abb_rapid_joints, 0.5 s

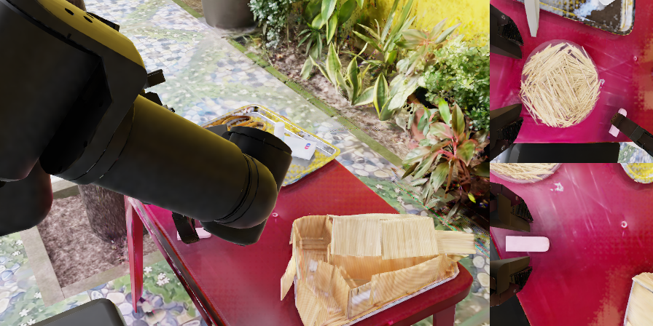R joints -54 -1 108 -94 -127 -39 -87, 274 103 17, 24 -11 -97, -39 -92 1, 38. L joints 9 65 -19 -91 12 0 -53, 320 338 9, 13 -56 -82, -97 -23 0, 66. Camera -25 -615 740, 40 70 -59, 86 -50 0
T_ROB_R: MoveAbsJ [-54.0,-0.6,108.0,-94.1,-126.5,-39.1,-87.2], vmax, fine, tool0;
T_ROB_R: g_MoveTo 37.7;
T_ROB_L: MoveAbsJ [8.6,65.2,-18.7,-91.2,12.1,0.1,-53.1], vmax, fine, tool0;
T_ROB_L: g_MoveTo 65.8;

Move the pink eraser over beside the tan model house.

T_ROB_R: MoveAbsJ [-53.8,-0.6,107.9,-93.9,-126.4,-39.0,-87.0], vmax, fine, tool0;
T_ROB_R: g_MoveTo 36.2;
T_ROB_L: MoveAbsJ [7.5,63.8,-19.6,-89.4,10.9,-0.7,-53.4], vmax, fine, tool0;
T_ROB_L: g_MoveTo 65.6;
